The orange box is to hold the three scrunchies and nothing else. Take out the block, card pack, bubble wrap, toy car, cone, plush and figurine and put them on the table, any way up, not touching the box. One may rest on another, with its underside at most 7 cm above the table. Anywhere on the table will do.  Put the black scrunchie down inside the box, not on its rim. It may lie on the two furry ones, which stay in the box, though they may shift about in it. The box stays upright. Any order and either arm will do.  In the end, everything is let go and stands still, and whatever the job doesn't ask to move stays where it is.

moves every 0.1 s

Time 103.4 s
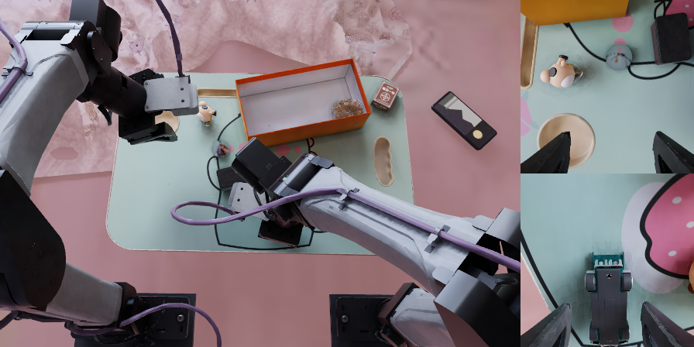C573 R502672281496600502525499597047 L456652321538593504511500401054

R500455500
R513459497498502499500
R526464494497504497500
R532466493497504497500
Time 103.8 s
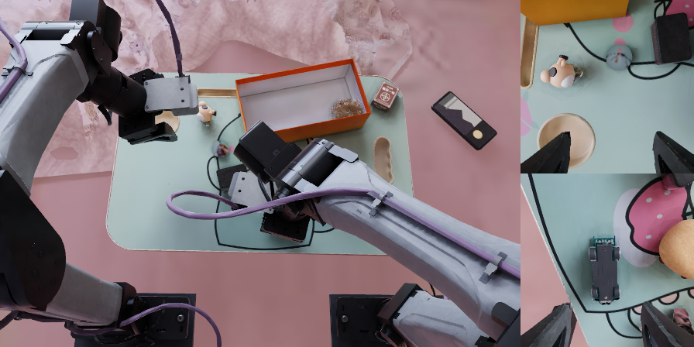C573 R505660282495600503527498596047 L456652321538593504511500401054

R538473495498506498500 L507501497500501500528
R543482496498507499500 L515501495500501499528
R547489496498508499500 L521501493500501499515
R550495493497508498500 L530502489
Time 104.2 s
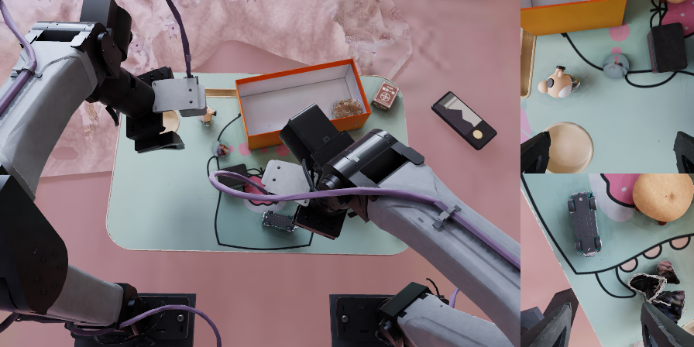C573 R518654283495600505536497593047 L460651320538592504510500400082

R548497492497507498500 L536503486500501499500
R547497492497507499500 L539504485
R546497492497506499500 L540504487501500500500
R545497492497506500500 L540504487
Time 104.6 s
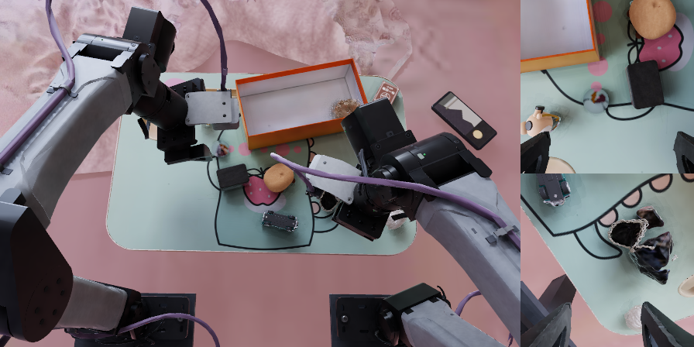C573 R534653283497600505547497588047 L474651314538592501506499400082

R543497492497505500500 L540504488501498500500
R529498492497502500500 L527504493
R528497492497501500500 L526504494501497499500
R531497492498502500500 L529504493501498499500
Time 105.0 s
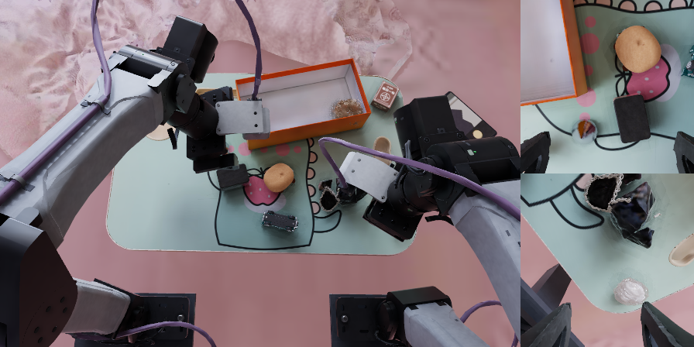C573 R546653283498600505553497585047 L485652311539592501505499400082

R541497493498506500500 L537504489
R528497493498503500500 L530504491
R527497493498501501500 L529504493501498500500
R530496494498501501500 L530505494501498500500
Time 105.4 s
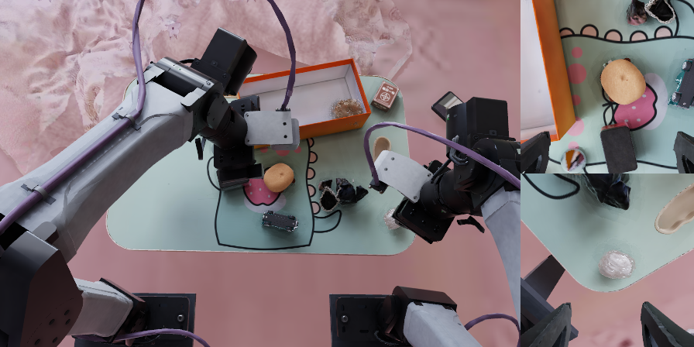C573 R557653282498600505560497580047 L495651307539592501503500400082

R541495495498505501500 L538505492
R528495497 L531505495
R527493499499501501500 L532506498501499500500
R530493499500502501500 L534506499
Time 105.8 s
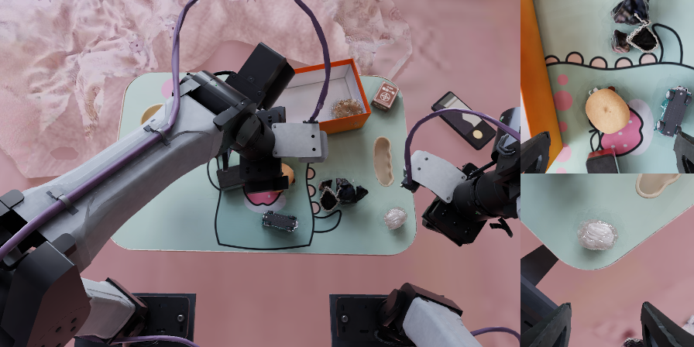C573 R568652282498600504565498576047 L505652303538592500502500400082

R540492499499506501500 L541506497501499499500
R529494500500503500500 L533505497
R525494501500502500500 L532506498
R525494500500502500500 L535506498502498500500
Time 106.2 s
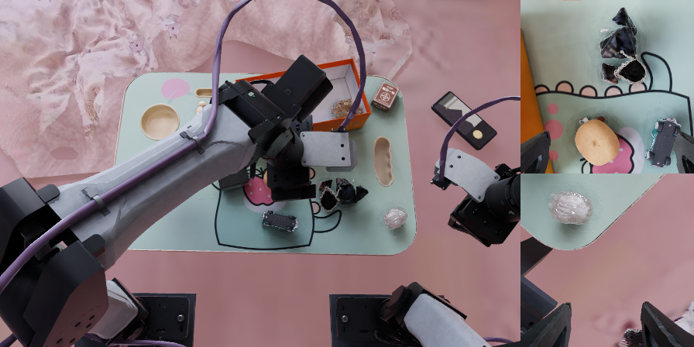C573 R578651281499600504570498572047 L516652299539592499500499400082

R532493500500505500500 L543507496502499500500
R524494500500503500500 L535507496
R517495501500501500500 L529511498
R512496501500501500500 L525514501501498499500
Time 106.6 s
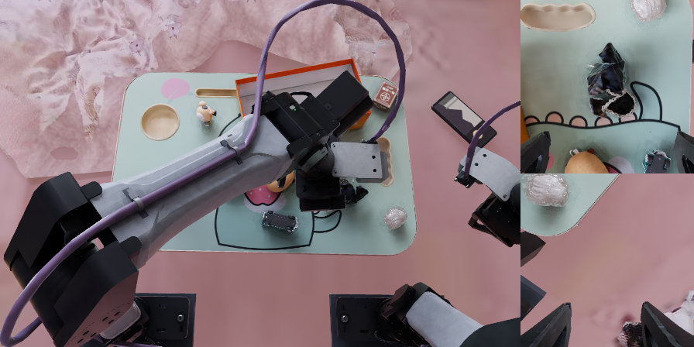C573 R586651282499600504573498569047 L526653296538592499499500400082

R512496501 L526516502
R511496500 L526515500
R510496500500502500500 L523512501502500499500
R507496501 L518512504503500498500
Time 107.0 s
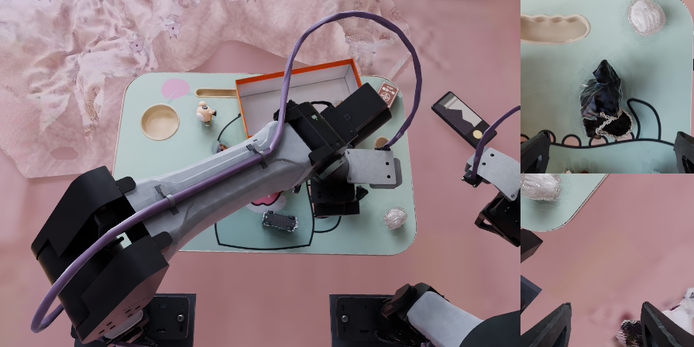C573 R588650281499600504573498568047 L532656294538592499498499400082

R505496501 L514513505503499498500
R504497501 L510515505
R504497501 L508518504
R503497501 L507521502
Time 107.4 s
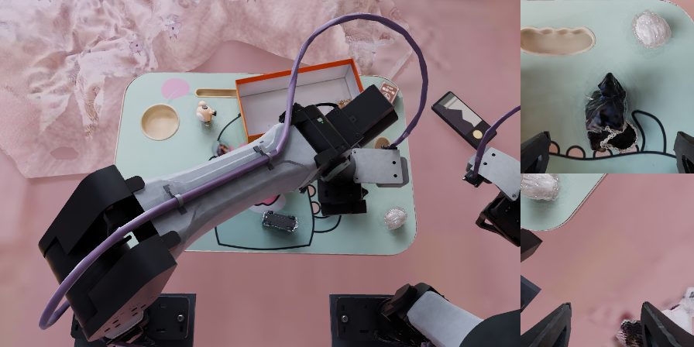C573 R588650282499600504573498568047 L535657295541591501499501400082

R503497501 L505523501
R503497501 L504521500
R503497501 L503517501
R503497501 L502515501
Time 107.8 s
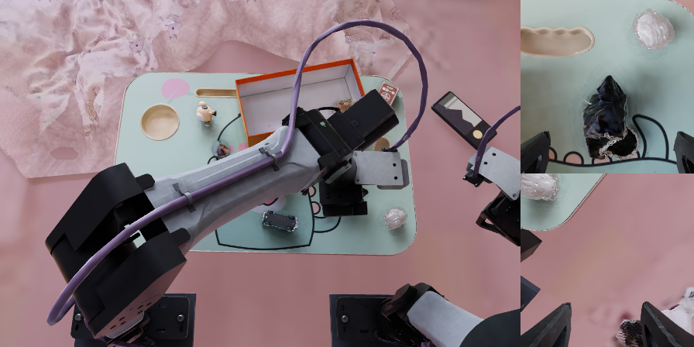C573 R589650282499600504573498568047 L536659295540591501499501400082

R503497500 L502514501
R501498499 L501514501
R500499498 L501514501
R499499498 L501514500
R499499498 L501514500
R499500498 L501514501
R498500498 L501514500
R498500498 L501514501
R498500498 L501514501
R498500498 L501514501
R498500497 L501514501
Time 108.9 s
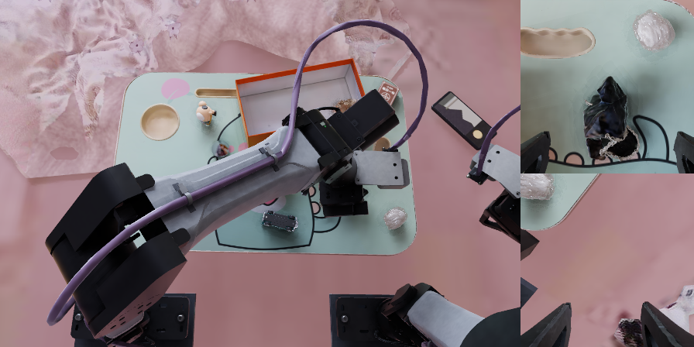C573 R590650282500600505574497567047 L536659295541591501499501400082

R499500498 L501514501
R499500498 L500513500
R499500498 L500508500
R499500498 L501502500
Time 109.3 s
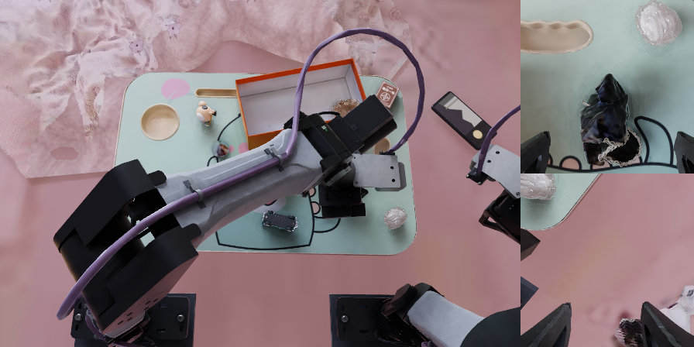C573 R590650282499600504574497567047 L536662295539592501499501400082

R499500498
hold
R499500498
hold
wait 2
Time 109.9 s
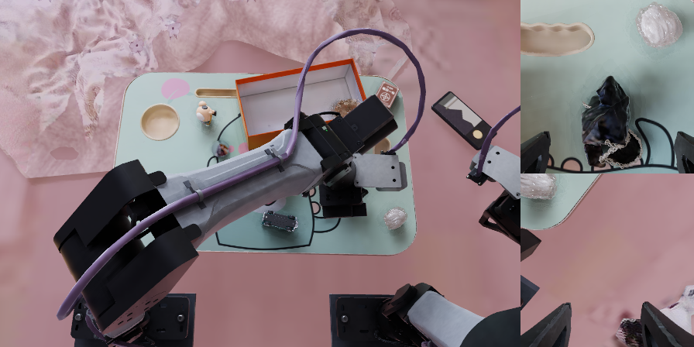C573 R589650282499600504574498567047 L536662295540592501499502400082

hold
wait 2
L499509500499499501500
L498519501499498501500
L498527501499497501500
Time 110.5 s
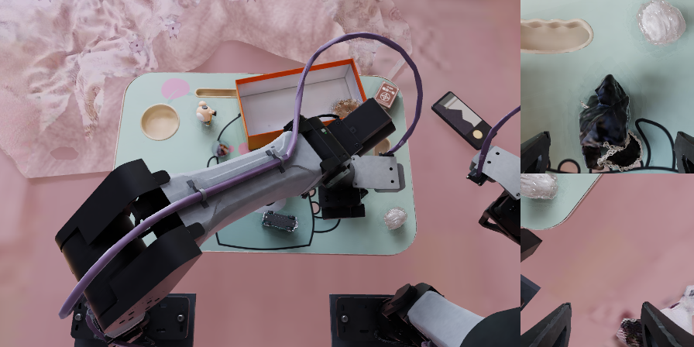C573 R589650282499600504574498567047 L535665295539592501500501400082

L498530501500497501500
L501519503
L503513504501498498500
L504511505501498498500
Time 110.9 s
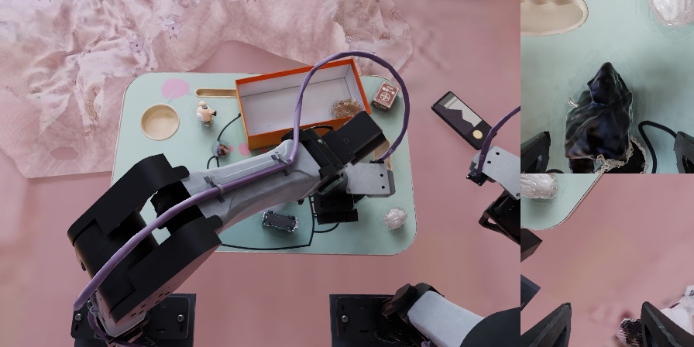C573 R589650282499600504574498567047 L534672295538593501502500400082

L503511503
L502513503
L501511502
L501510502
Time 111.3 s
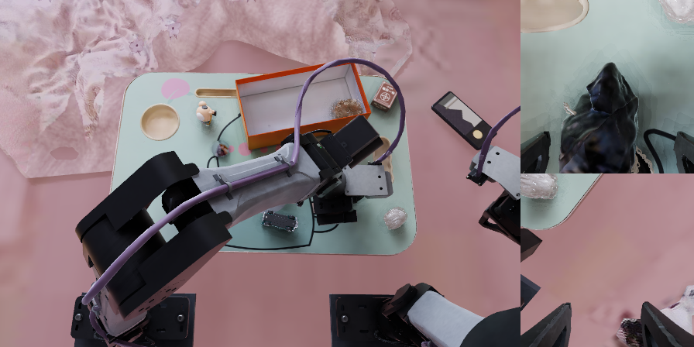C573 R589650282499600504574498567047 L535676295538592502503500400082

L501507502
L501507502
L501508502
L500508501
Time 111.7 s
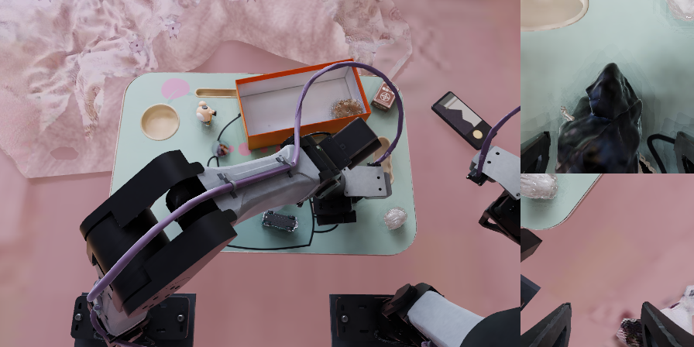C573 R589650282499600504574498567047 L535678295538592502503501400082

L501505502
L502501502
L502499502
L502499503
L502499503
L502499502
L502499502
L502499502
L502499503
L502499503
L502498502
L502498503
L503498503
L502498503
L502498503
L503497503
L503497503
L503497503
L503497503
L503497503
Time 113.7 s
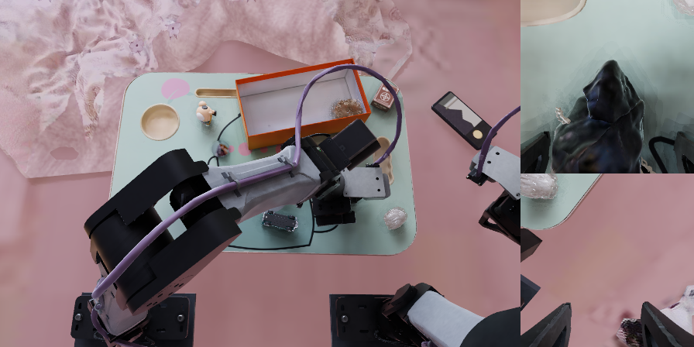C573 R589650282499600504574498567047 L535679295538592502503500400082

L502498502
hold
hold
hold
L499500500500500500495
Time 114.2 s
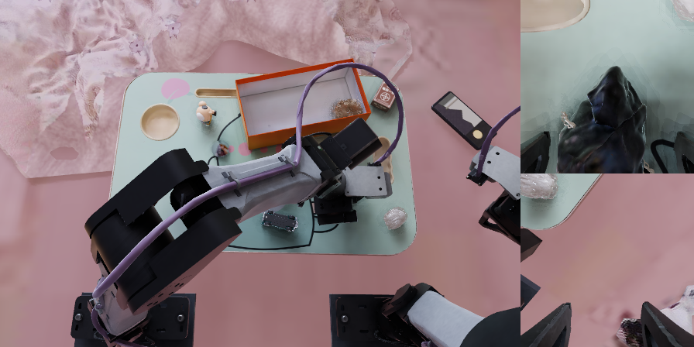C573 R589650282499600504574498567047 L536678296539592502503501400081

L499500500500500500495
L499500500500500500492
L499500500500500500492
L499500500500500500492
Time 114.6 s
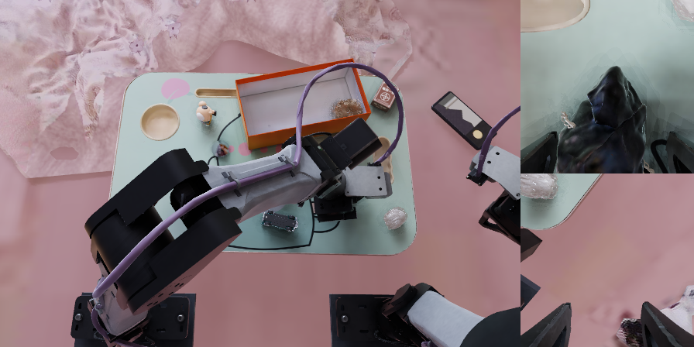C573 R589650282499600504574498567047 L536678296539592502503501400072

L500500500500500500492
L500500500500500500492
L500500500500500500492
L500500500500500500492
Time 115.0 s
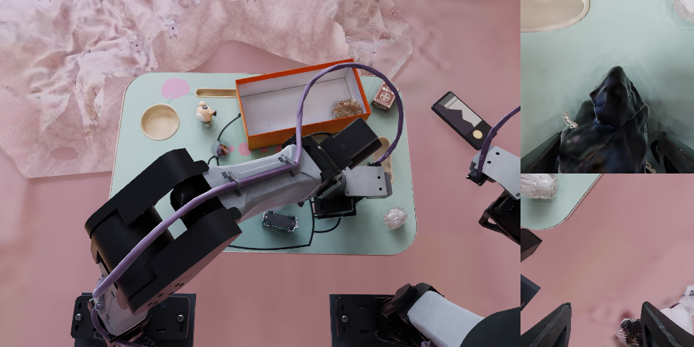C573 R589650282499600504574498567047 L536678296539592502504501400060

L499500500500500500492
L500500500500500500492
L500500500500500500495
L500500499500500500495
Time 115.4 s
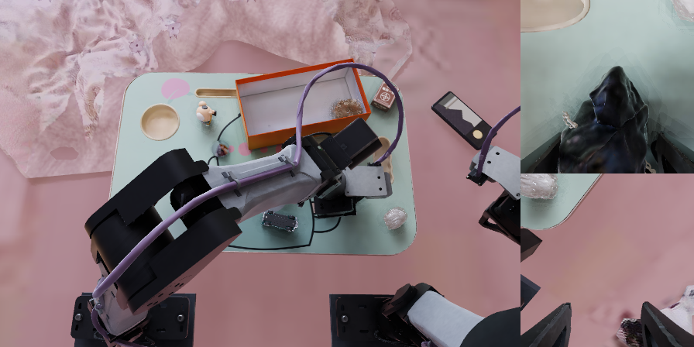C573 R589650282499600504574498567047 L536678296539592502504501400058

L499492500500500500506
L499484500
L499469500
L500453500
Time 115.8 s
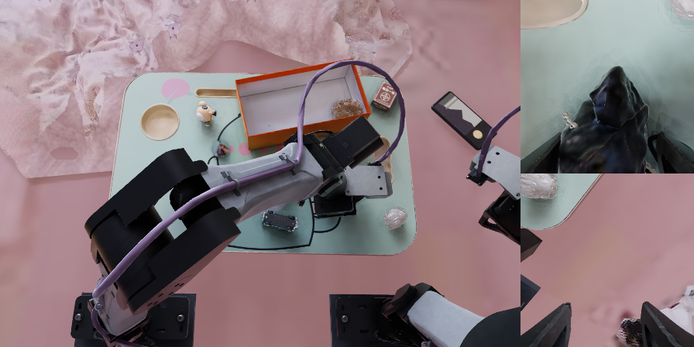C573 R589650282499600504574498567047 L535676295537593501504499400058

L500434500501499498500
L499421500502498498500
L489426512501494499500
L477438524500492500500
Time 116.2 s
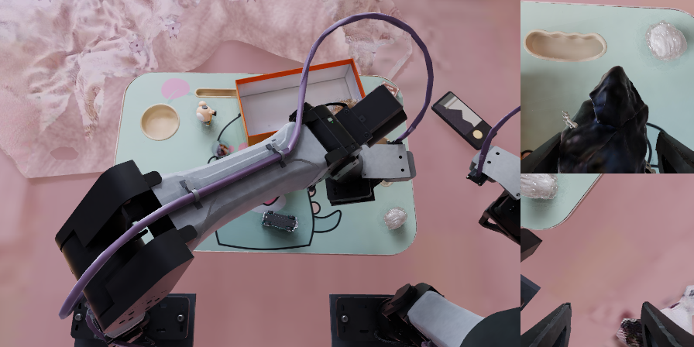C573 R589650282499600504574498567047 L537655299540591504506502400058

L468465532498491502500
L463483537498491503500
L467491535498493502500
L481493520
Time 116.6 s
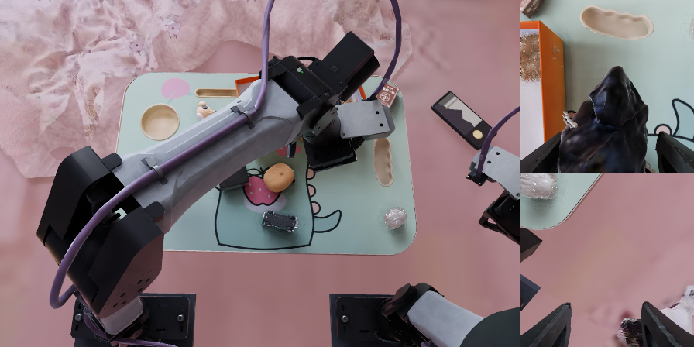C573 R589650282499600504574498567047 L526649311537592508519501402058

L485495522500499500500
L485499525499499500500
L482501532499498499500
L484500526
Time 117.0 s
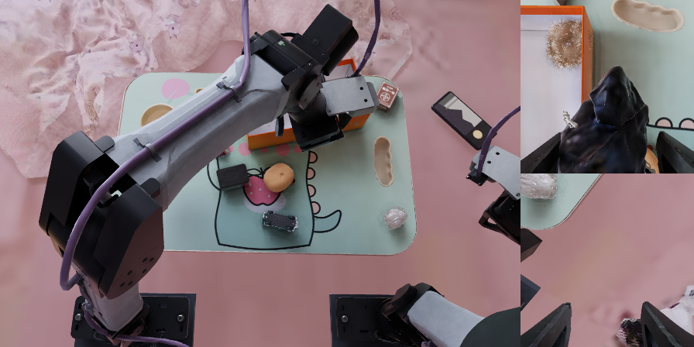C573 R589650282499600504574498567047 L521649321536593510524502403058

L484499525499498499500
L485498526499499499500
L484498533500498499500
L485499525
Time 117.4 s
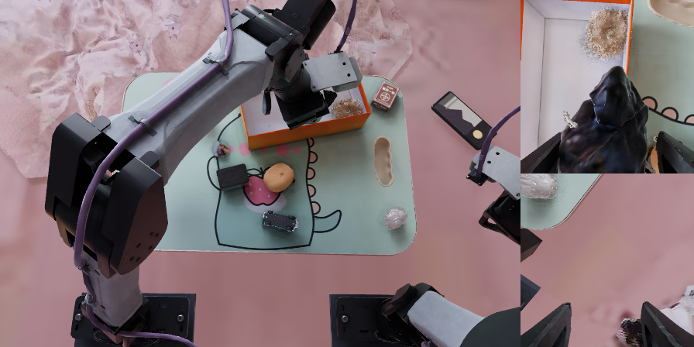C573 R589650282499600504574498567047 L516649330536592513529502404058

L484505524499498499500
L485510524499498499500
L485513530499497498500
L487525525499496498500
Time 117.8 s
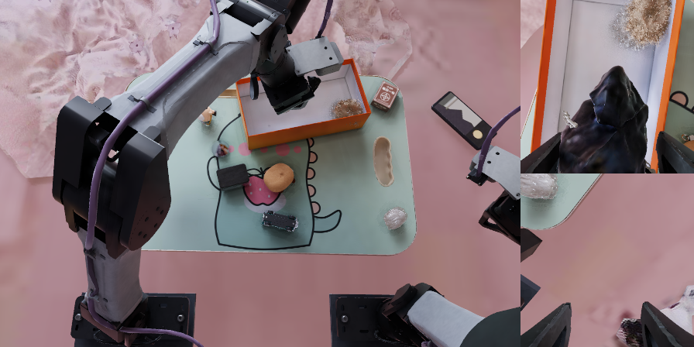C573 R589650282499600504574498567047 L511652337534593513533501406058

L493532518500497498500
L499536509501498498500
L502538504
L503535503
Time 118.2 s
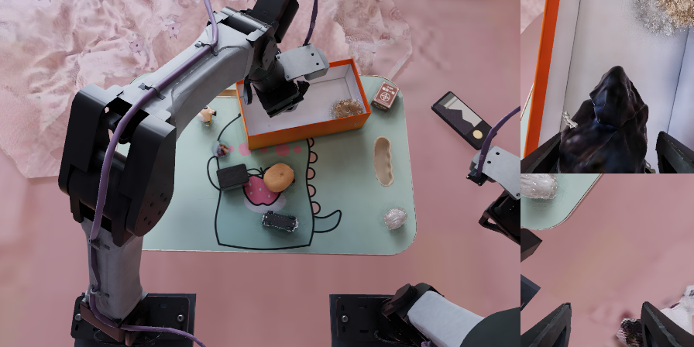C573 R589650282499600504574498567047 L507664341533593513537500407058

L505528504
L505518505502500497500
L504515504
L503514502
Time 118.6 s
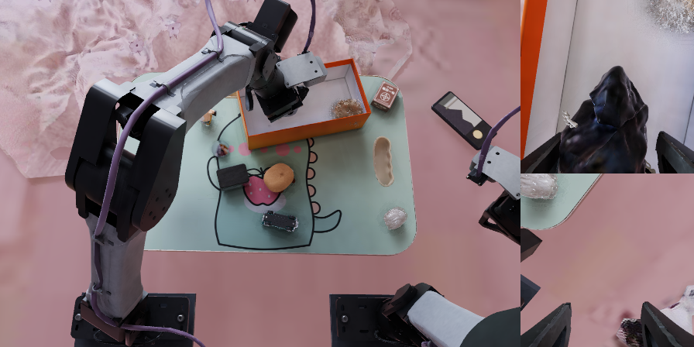C573 R589650282499600504574498567047 L508670342534593515537502407058

L502516500
L502515498
L502514499
L503513500
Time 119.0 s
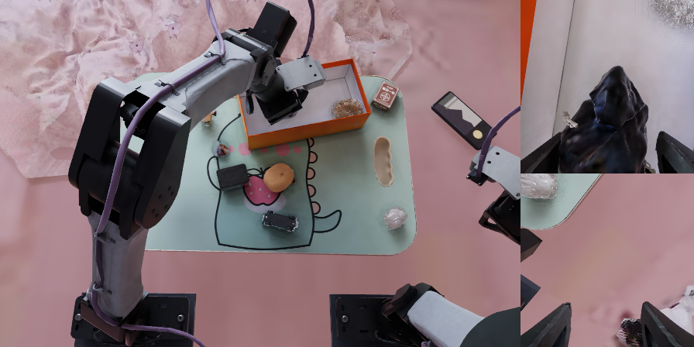C573 R589650282499600504574498567047 L508673343535592516537502407058

L502511499
L502511499
L502511498
L502510498
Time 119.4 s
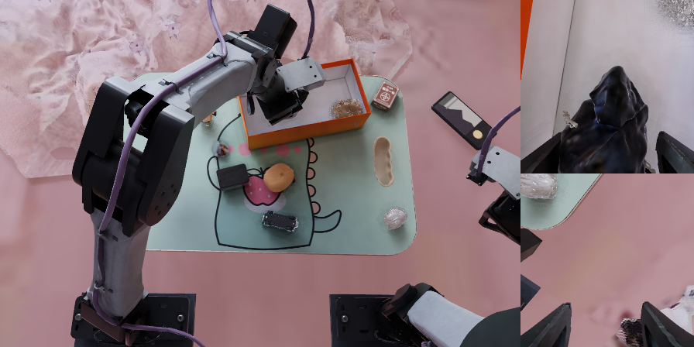C573 R589650282499600504574498567047 L508675344535592516537502407058

L501508497
L501506497
L501506497
L501506496
L500506497
L500506497
L500506496
L501506496
L501506496
L501506496
L501506496
L500506496
L500505496
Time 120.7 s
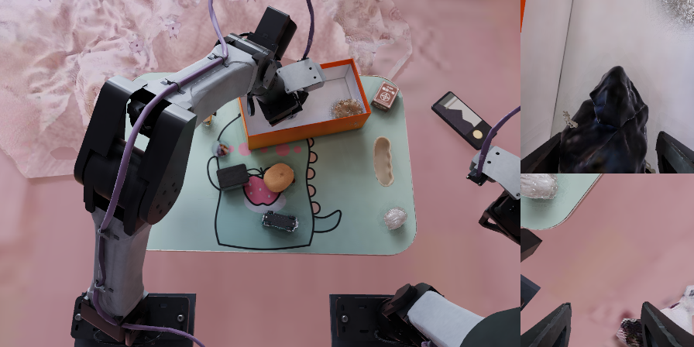C573 R589650282499600504574498567047 L508676344535592516537502407058

L501503497
L501501498
L501501499
L501501499
L502501498
L502501498
L502501498
L501501499
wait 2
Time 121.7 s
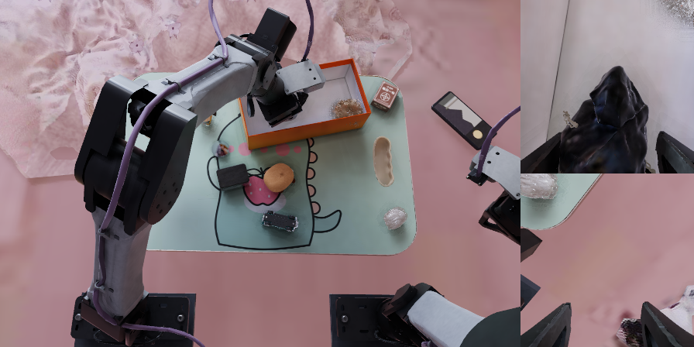C573 R589650282499600504574498567047 L508676343535592516537501407058

L501501499
L501501499499500500514
L501501499499500500514
L501500499500500500509
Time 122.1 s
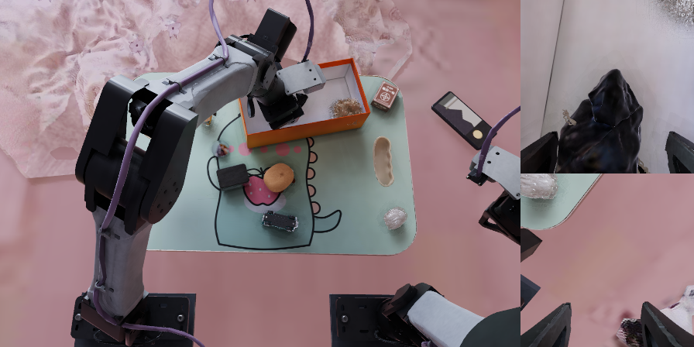C573 R589650282499600504574498567047 L509677343536592515537501407071

hold
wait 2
L499489501
L499479500
L499459500
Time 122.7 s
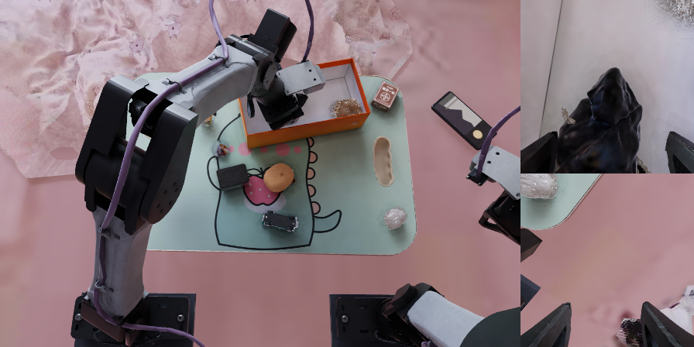C573 R589650282499600504574498567047 L508676342535593514537500407071

L499439501
L493422499
L485412495
L485432492
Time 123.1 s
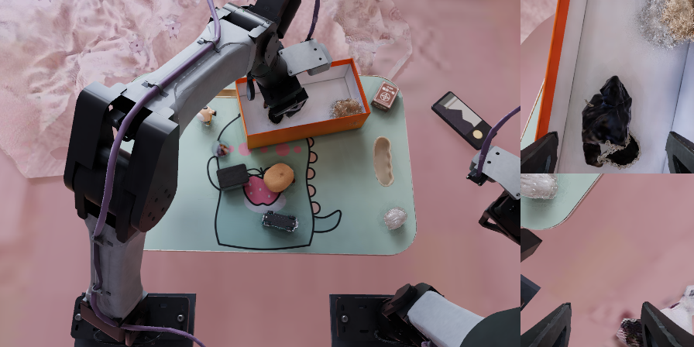C573 R589650282499600504574498567047 L508659343536592515538501407071

L473453488
L462474484
L454481481
L465481486
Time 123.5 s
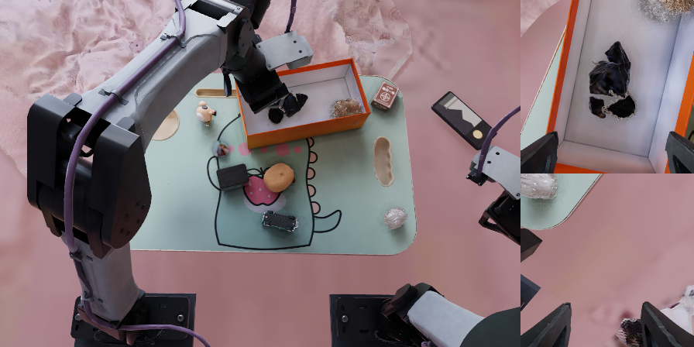C573 R589650282499600504574498567047 L497653340534593514540499408071

L468478488503503499500
L468480486503504499500
L462483483502504499500
L468483488503503499500
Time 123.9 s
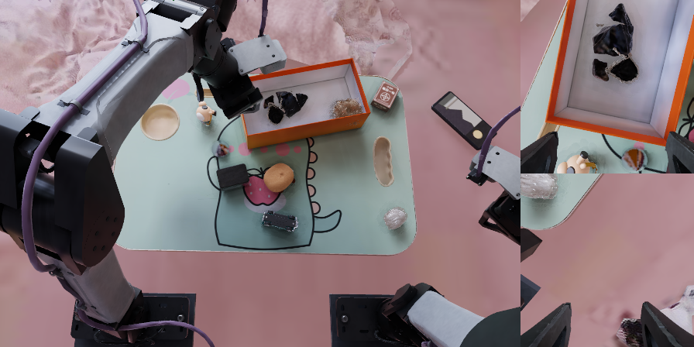C573 R589650282499600504574498567047 L487652336534593513540498409071

L472483489504503499500
L478484489503504499500
L479485488503504499500
L479484491503503498500
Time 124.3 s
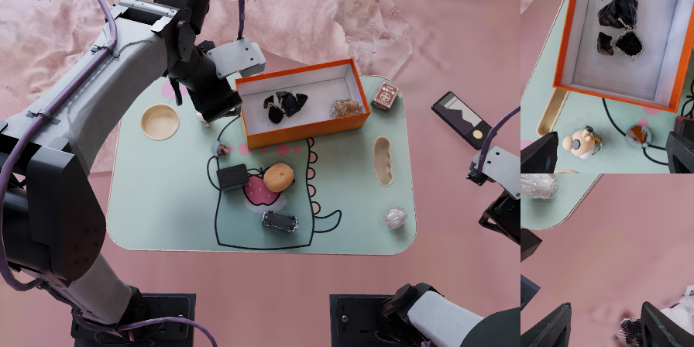C573 R589650282499600504574498567047 L479651334534593514540499408071

L482486490503503499500
L488486492503504499500
L491487492503504499500
L492487492502503499500
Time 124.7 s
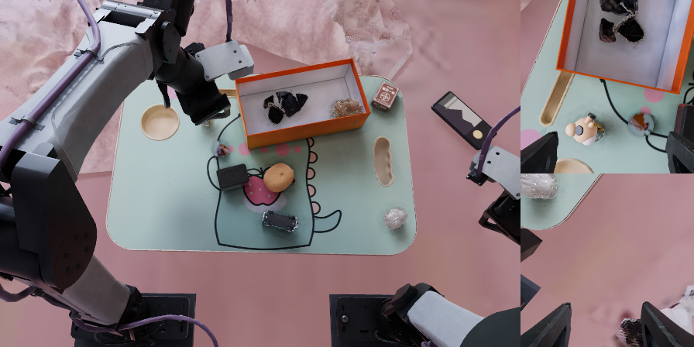C573 R589650282499600504574498567047 L475650333534593514539499408071

L490487492502502499500
L489486492502502499500
L489486492502502499500
L492487492502503499500
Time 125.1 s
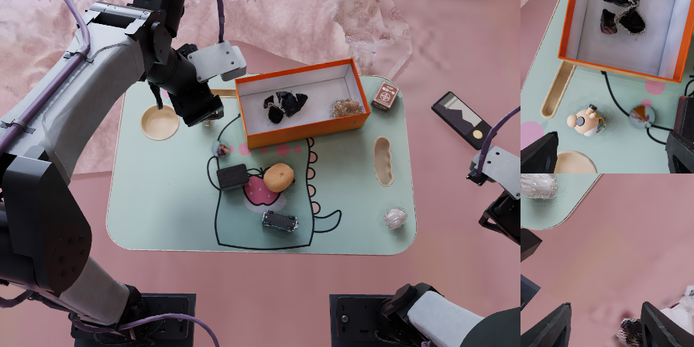C573 R589650282499600504574498567047 L473650332534593514539499408071

L495487493502503499500
L498488493502503499500
L498488494502502499500
L498488494
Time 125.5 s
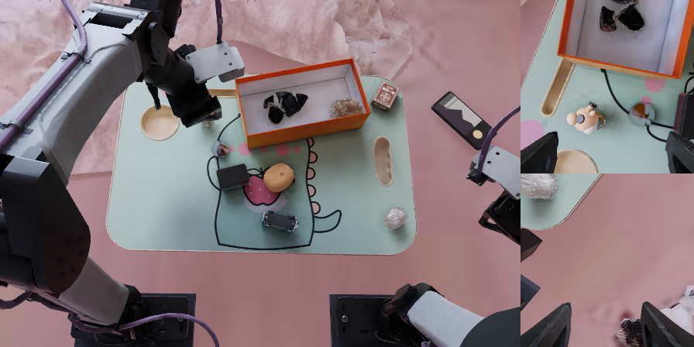C573 R589650282499600504574498567047 L472650332534593514539499408071

L498487495
L498487495
L498487495502502499500
L498487495502502499500
L498487495502502499500
L498487495502502499500
L498487495502502499500
L499488496
L499492498
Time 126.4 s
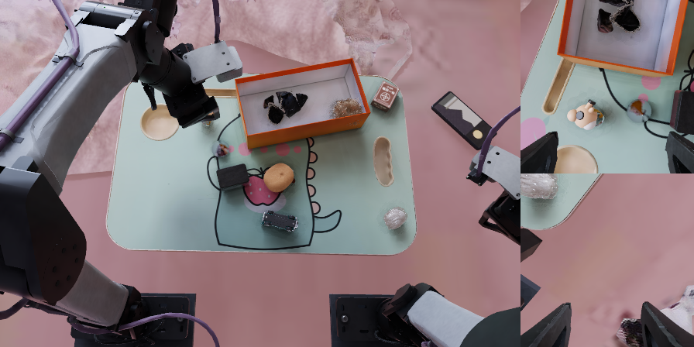C573 R589650282499600504574498567047 L472647331535593514537500407071

L500497499
hold
hold
hold
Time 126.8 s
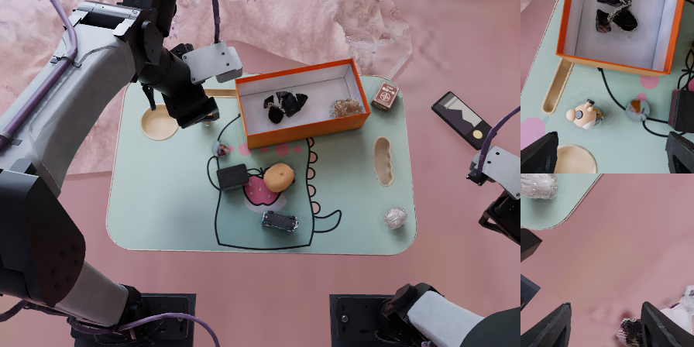C573 R589650282499600504574498567047 L472647330535592514537500407071

hold
hold
hold
hold
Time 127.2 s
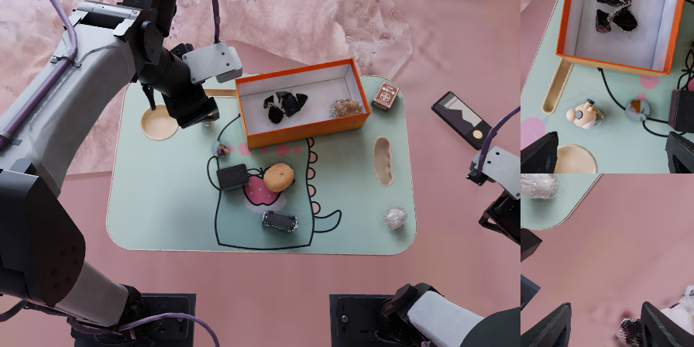C573 R589650282499600504574498567047 L472647330535592514537500407071

hold
hold
hold
hold
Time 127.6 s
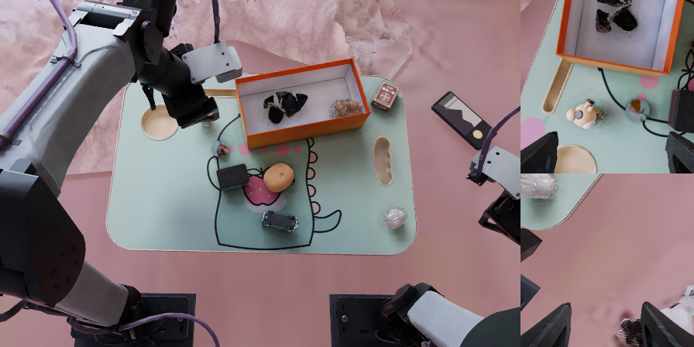C573 R589650282499600504574498567047 L472647330535592514537500407071

hold
hold
hold
hold
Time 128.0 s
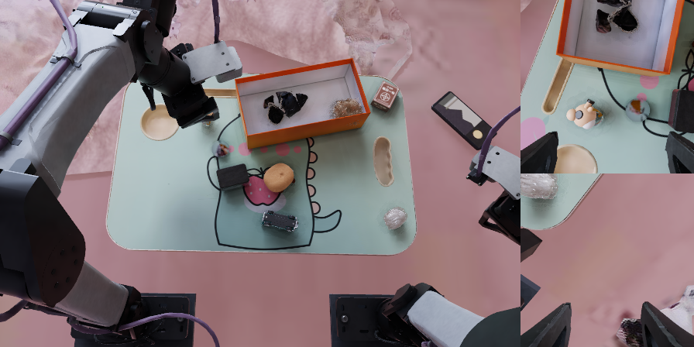C573 R589650282499600504574498567047 L472647330535592514537500407071

done
